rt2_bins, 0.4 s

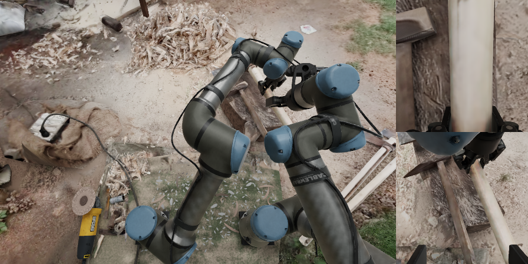R 376 -285 429, 47 0 -88, 0 -100 0, 88. L 611 -320 230, 5 4 -100, 32 -95 -2, 43. Camera -82 12 1035, 50 2 -87, 1 -100 -2

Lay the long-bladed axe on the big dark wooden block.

0 128 128 128 128 128 128 0 128 128 102 134 130 127 245
